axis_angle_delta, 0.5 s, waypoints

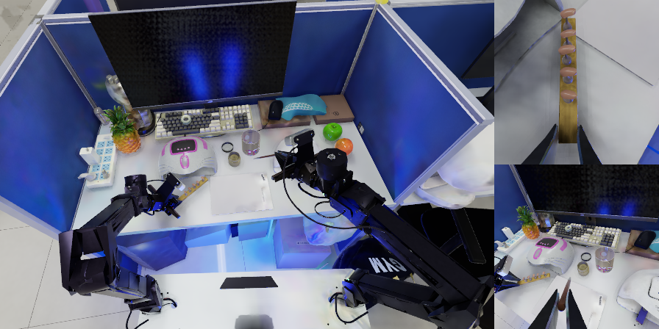R 319 -78 319, 77 56 -30, 54 -83 -16, 6. L 328 258 46, 45 -47 -75, -72 -69 0, 17. Camera -103 26 886, 57 -2 -82, -3 -100 0

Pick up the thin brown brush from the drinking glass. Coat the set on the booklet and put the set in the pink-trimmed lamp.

right position: 0.0 0.0 0.0; gripper: 0.0
left position: 3.6 5.5 -1.0; rotation: 0.04 0.01 1.00 19.5; gripper: 0.0
